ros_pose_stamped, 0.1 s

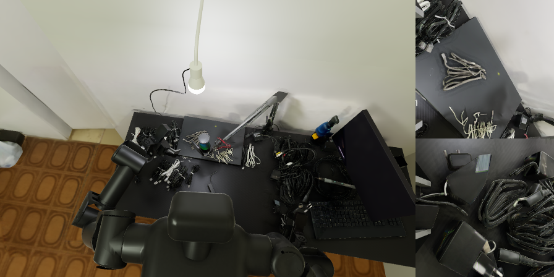R 150 -413 22, 57 -7 -82, -13 -99 0, 52. L 463 173 156, 50 -50 -71, -71 -71 0, 107. Camera 4 -14 1261, 41 2 -91, 9 -100 2
right_pose: {position: {x: 0.1499, y: -0.4132, z: 0.0225}, orientation: {x: 0.952, y: -0.064, z: 0.299, w: 0.017}}
right_gripper: {position: 0.0515}
left_pose: {position: {x: 0.4628, y: 0.1733, z: 0.1565}, orientation: {x: 0.853, y: -0.355, z: 0.353, w: 0.146}}
left_gripper: {position: 0.1066}

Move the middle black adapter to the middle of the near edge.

right_pose: {position: {x: 0.1517, y: -0.4146, z: 0.0521}, orientation: {x: 0.951, y: -0.062, z: 0.301, w: 0.020}}
right_gripper: {position: 0.0106}
left_pose: {position: {x: 0.4629, y: 0.1734, z: 0.1565}, orientation: {x: 0.853, y: -0.355, z: 0.353, w: 0.146}}
left_gripper: {position: 0.1063}
